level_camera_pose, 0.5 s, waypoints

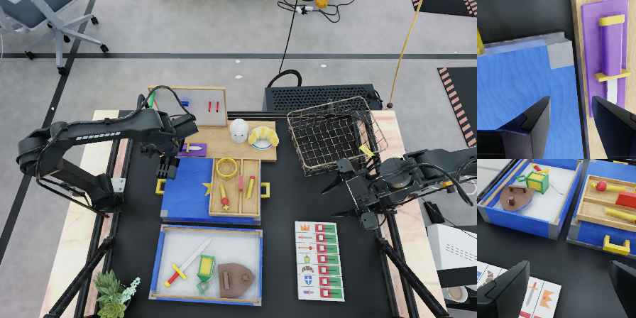R 244 701 191, -80 56 -20, -24 -1 97, 60. L -204 800 379, 5 99 15, 17 -16 97, 31. Camera 910, 0 91 42, 100 0 0
R561675298420556480476499597060 L449700345505599515517484597031

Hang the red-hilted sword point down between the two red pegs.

R561675298420556480476499597061 L449700326505599516585488551032
